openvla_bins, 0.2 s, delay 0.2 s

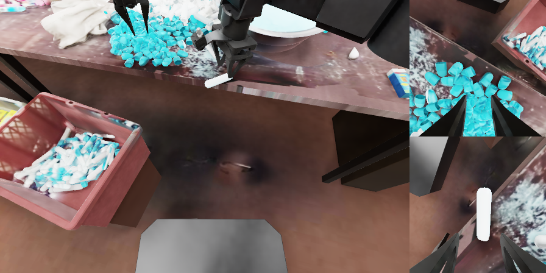R 57 -185 490, -11 55 83, -46 -77 45, 52. L -171 -283 480, 6 64 77, -95 26 -15, 31. Base. Camera 384, 0 -49 -87

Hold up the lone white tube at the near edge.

129 129 133 127 128 129 133 128 128 128 128 128 128 78 128 128 128
